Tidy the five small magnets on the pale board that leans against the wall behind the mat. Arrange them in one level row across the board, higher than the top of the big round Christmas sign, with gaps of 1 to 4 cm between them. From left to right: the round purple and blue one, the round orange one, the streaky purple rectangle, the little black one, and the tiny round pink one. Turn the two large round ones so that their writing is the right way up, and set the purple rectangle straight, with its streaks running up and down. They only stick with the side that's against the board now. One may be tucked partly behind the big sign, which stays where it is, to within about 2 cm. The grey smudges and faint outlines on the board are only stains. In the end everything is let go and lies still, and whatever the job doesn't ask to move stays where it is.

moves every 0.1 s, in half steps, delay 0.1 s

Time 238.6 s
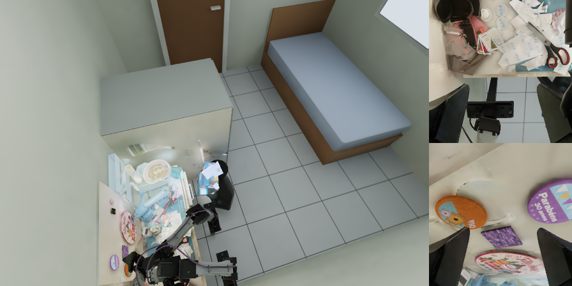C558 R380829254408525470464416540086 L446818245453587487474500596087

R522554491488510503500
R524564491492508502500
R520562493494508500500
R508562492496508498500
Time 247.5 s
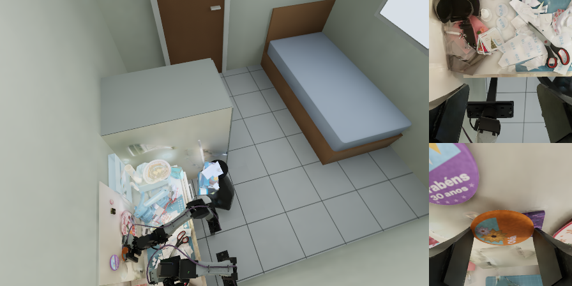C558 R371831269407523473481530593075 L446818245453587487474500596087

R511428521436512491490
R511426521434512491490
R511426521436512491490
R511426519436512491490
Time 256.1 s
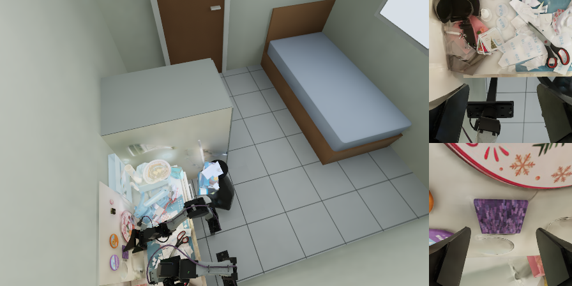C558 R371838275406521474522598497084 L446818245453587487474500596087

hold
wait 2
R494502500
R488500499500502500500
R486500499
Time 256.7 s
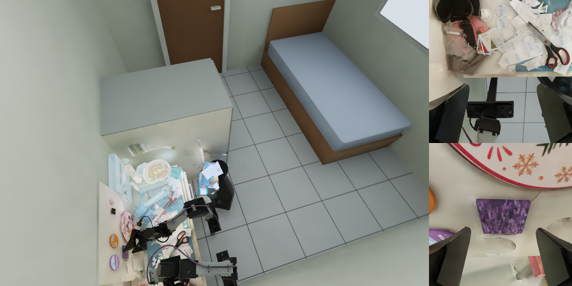C558 R371838274406520474521598497084 L446818245453587487474500596087

R486502499
R486504501
R486506501
R488510503
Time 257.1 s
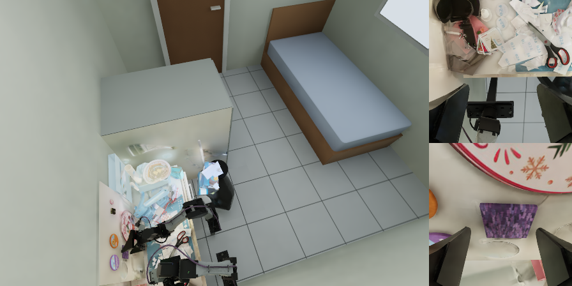C558 R369837274405519474520598497084 L446818245453587487474500596087

R492510506
R496508506
R496506506
R496506508
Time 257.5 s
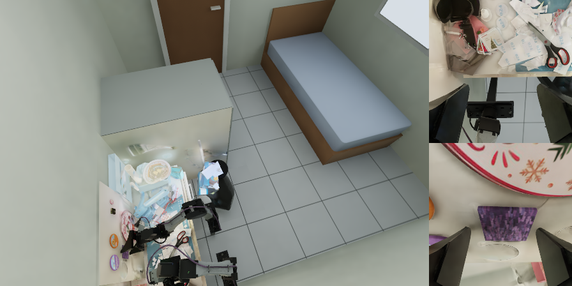C558 R368837273405519474521598497084 L446818245453587487474500596087

R498506506
R498506504
R500506502
R500506500
R502504500
R500504500
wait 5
R498504500
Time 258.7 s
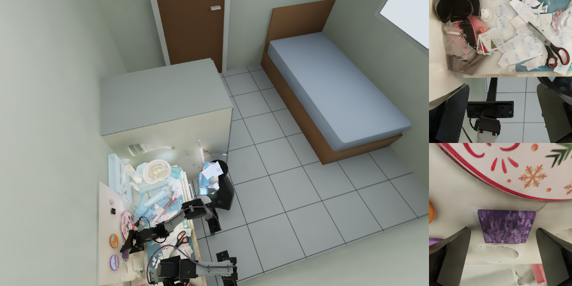C558 R367838274405520474521598497084 L446818245453587487474500596087

R496506498
R496504498
hold
R498502500500500502460
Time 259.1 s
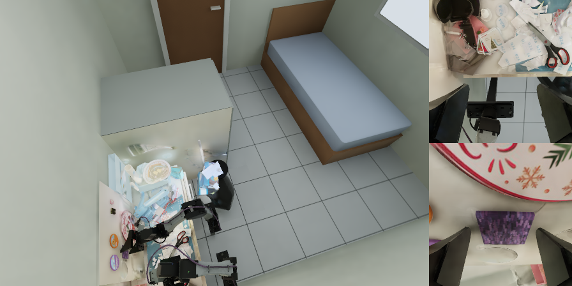C558 R367838274405520474521598497084 L446818245453587487474500596087

R498502500500500502460
R498504500500500500460
R498506500500500500460
R498506500500500500460
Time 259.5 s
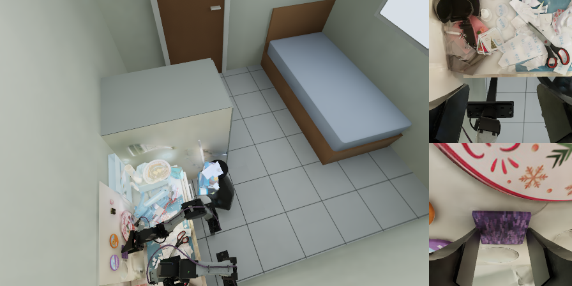C558 R367838274405519474521598496058 L446818245453587487474500596087

R498506500502500500460
R500500500500500502490
R500494502
R502484502498500504490
R504476502498500506490
R518470507500500506490
R534468512502498508490
R545458524518496511490
R556448535533494516490
R540436542545490518490
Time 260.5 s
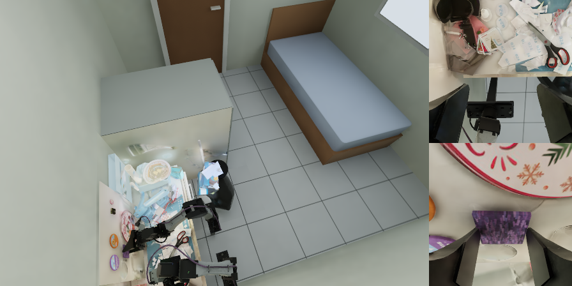C558 R369837275405520475520598500058 L446818245453587487474500596087

R522444547551488518490
R508464544555488515490
R502464534557484515490
R505452524557480517490
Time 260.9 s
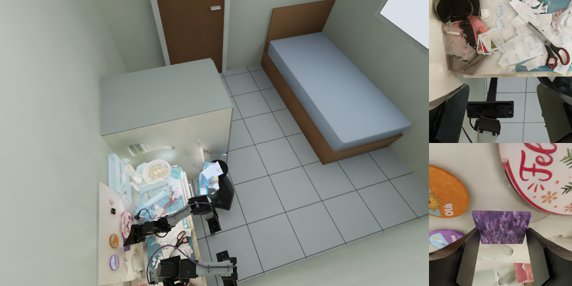C558 R370831284404519479515596522059 L446818245453587487474500596087

R507444522557478521490
R507444522557478521490
R509444522557478521490
R509442520557478521490
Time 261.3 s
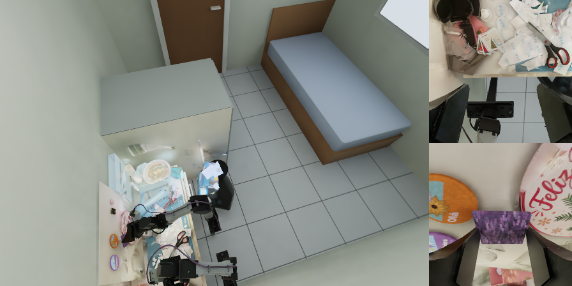C558 R367829288404521479509589545059 L446818245453587487474500596087

R509442522557478521490
R509444522557478519490
R507446522557478519490
R507448522557478519490
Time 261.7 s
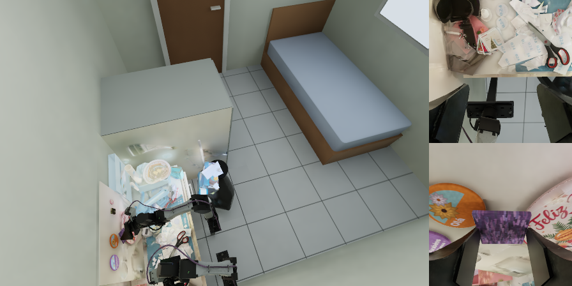C558 R365823294405521478499572569059 L446818245453587487474500596087

R505454522557478519490
R505460522557478517490
R503462522557478517490
R499464524557478517490
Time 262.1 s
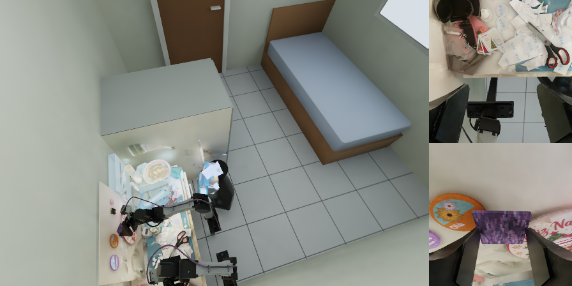C558 R363817299405520477490551585059 L446818245453587487474500596087

R497470526557478515490
R491474528559478513490
R485478527560478511490
R479488515552480510490
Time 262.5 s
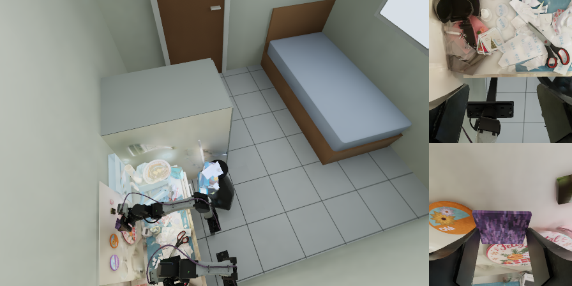C558 R361811305404519477482526595059 L446818245453587487474500596087

R480498501544482508490
R480506493534482506490
R488504489526484503490
R491498486516486503490
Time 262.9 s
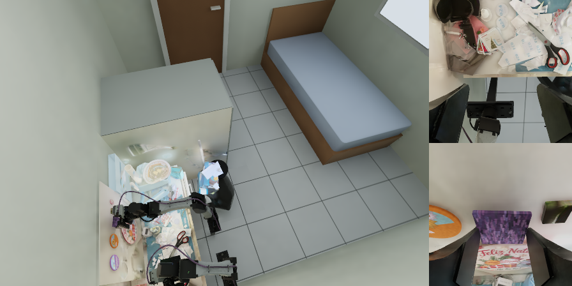C558 R357811307405521477477507597059 L446818245453587487474500596087

R493494484510488504490
R491492484506490504490
R495496484504490504490
R493494482504490504490
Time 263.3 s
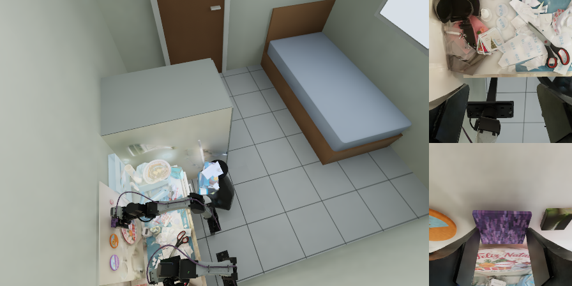C558 R355812307405522476476502597059 L446818245453587487474500596087

R493492480502490504490
R495490482502490504490
R499490482502490504490
R503488484502490504490
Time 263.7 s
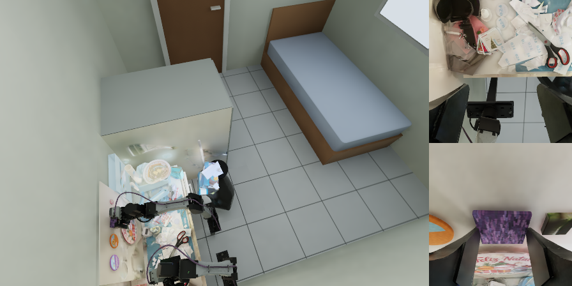C558 R353813307405522476476502597059 L446818245453587487474500596087

R505486482502490504490
R505484482502490504490
R505486482502490504490
R505490486502492504490
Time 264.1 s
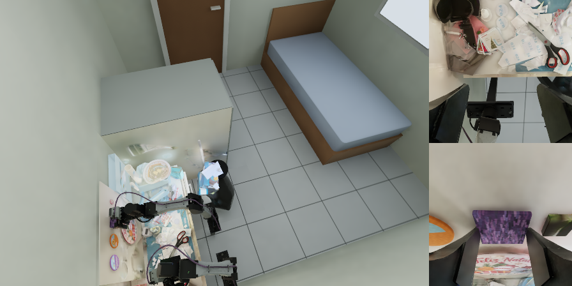C558 R353812307405522476476502597059 L446818245453587487474500596087

R504494492502494502490
R504494494
R502494496
R502496498
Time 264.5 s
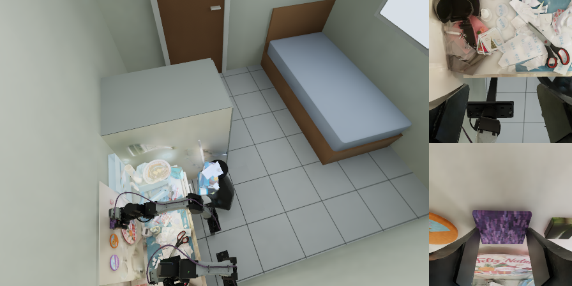C558 R353812306406521473473501596059 L446818245453587487474500596087

R502496498
R502496500
R502496500
R502496500
R502496500
R502496500
R502496500
R502496500
hold
R498496500
R496498498
R496498498498500502519
R496498498498500502519
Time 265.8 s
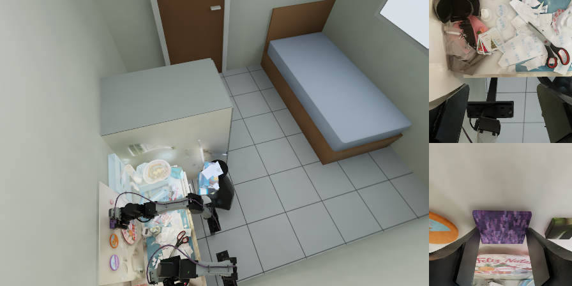C558 R353812305406521473472500596059 L446818245453587487474500596087

R496498500498500500517
R496498500
R496498500
R496498500
R496498500
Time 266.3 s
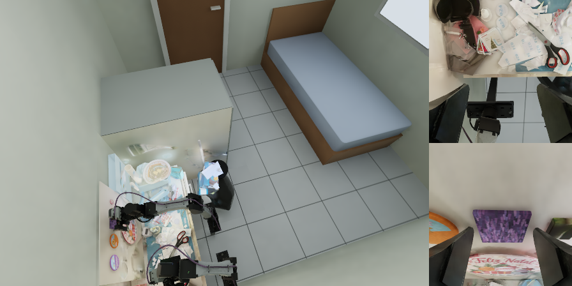C558 R353812305406521473472500596076 L446818245453587487474500596087

R500496500
R502494500
R506494500
R508494502
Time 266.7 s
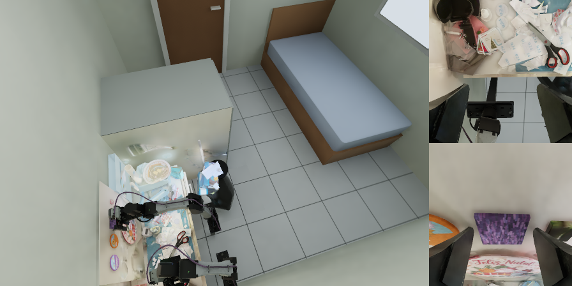C558 R353810305406520473472500596076 L446818245453587487474500596087

R516498505
R522500505
R536494510
R547486514
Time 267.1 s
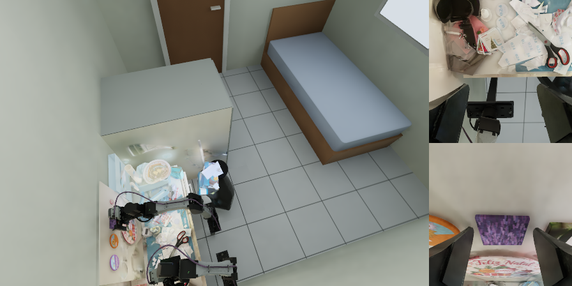C558 R353809305406520472472500596076 L446818245453587487474500596087

R571474519
R579474522
R573484521502500494500
R563496523502502492511
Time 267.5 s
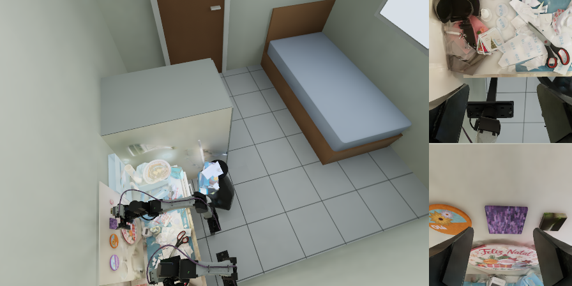C558 R361802306406517471471500596076 L446818245453587487474500596087

R551510522502502490511
R545520522503502488507
R539522522503502488500
R535520520502502490500
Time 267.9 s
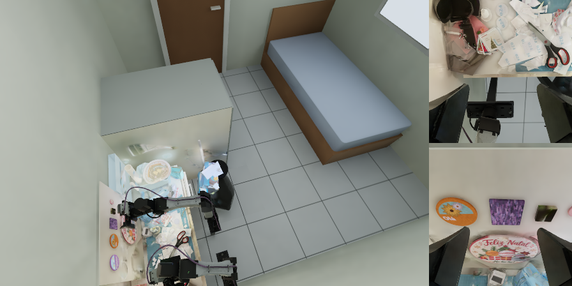C558 R368797308406516471471500596086 L446818245453587487474500596087

R533518518502502490500
R531518515502502490500
R529518517502502490500
R529516517502502490500
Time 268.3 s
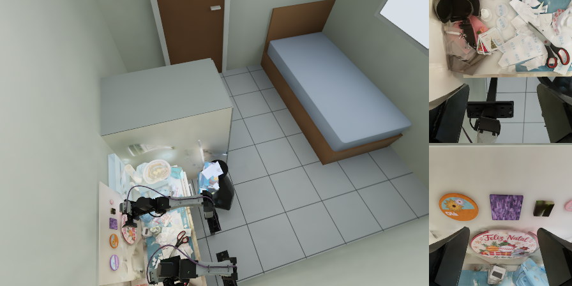C558 R371796308406517472471500596086 L446818245453587487474500596087

R527518517502502492500
R523520515502500492500
R519520513502500492500
R515524513502500492500
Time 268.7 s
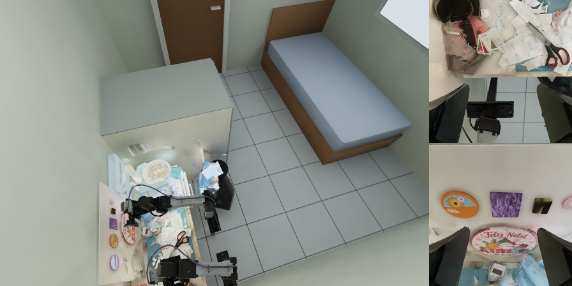C558 R373795309406517472471500596086 L446818245453587487474500596087

R514524511502502492500
R514524511502502492500
R513524513502502492500
R512520511502502494500
